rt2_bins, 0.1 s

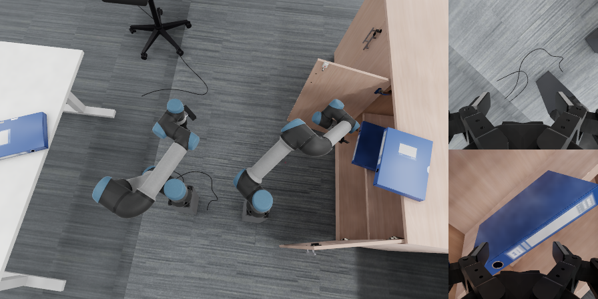R 516 -814 549, -19 -92 -34, -73 37 -57, 85. L 326 249 753, -4 0 -100, -67 -74 2, 85. Camera -249 -66 2183, 33 4 -94, 13 -99 0

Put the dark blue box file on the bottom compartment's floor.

0 128 127 127 124 122 127 0 128 128 128 128 128 128 0
